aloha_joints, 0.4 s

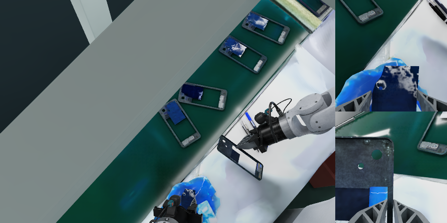R joints -43 -16 -5 -124 106 2 -6, 311 -59 123, 41 70 -58, 27 -70 -66, 5. L joints 54 -14 -26 -108 -57 33 -36, 325 171 114, 10 -62 -78, -81 -51 30, 43. Camera 331 253 1390, 17 -19 -97, -75 -66 0
[0.950, -0.237, -0.461, -1.890, -0.992, 0.580, -0.621, 0.52, -0.753, -0.287, -0.080, -2.170, 1.847, 0.043, -0.113, 0.06]

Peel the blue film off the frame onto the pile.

[0.982, -0.285, -0.388, -2.024, -0.781, 0.737, -0.380, 0.00, -0.733, -0.325, -0.091, -2.330, 1.876, 0.061, -0.600, 0.00]
